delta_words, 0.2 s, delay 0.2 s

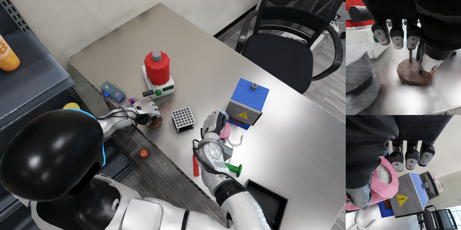R 154 629 267, 52 85 9, 12 3 -99, 64, tips 4 -64 140, 1 -151 136, 15 -88 86, 26 -92 78, 38 -100 70. L -80 754 354, 17 97 -19, 74 0 68, 5, tips 9 94 126, 8 114 125, 11 95 81, 26 99 78, 41 102 69. Camera 781, 0 89 45, 100 0 0

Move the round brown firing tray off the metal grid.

R right 0 tipaway 0 close 20t500500500i500500500 L right 1 up 1 tipaway 0 open 17t498495502i499507504
